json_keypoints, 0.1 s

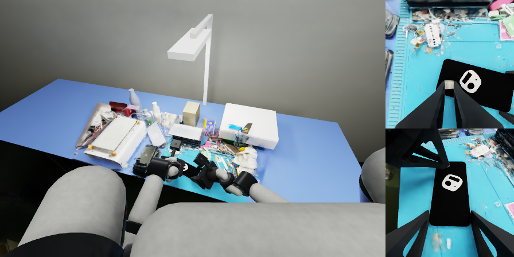R 410 49 13, 38 69 -61, 87 -49 -1, 61. L 444 140 29, 54 -14 -83, -26 -97 -1, 13. Base. Camera 63 60 667, 69 1 -72, 0 -100 -1
{"right": {"points": [363.9, -34.2, 86.4, 374.3, 69.1, 13.7, 445.3, 29.3, 12.9]}, "left": {"points": [378.9, 155.9, 128.0, 439.9, 123.7, 28.4, 448.5, 155.5, 28.8]}, "base": [0.0, 0.0, 0.000]}

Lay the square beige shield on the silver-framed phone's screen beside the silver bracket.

{"right": {"points": [363.9, -34.1, 86.4, 375.9, 68.2, 13.7, 443.5, 30.4, 12.9]}, "left": {"points": [377.4, 155.7, 124.4, 438.8, 124.1, 25.1, 446.9, 154.1, 25.4]}}
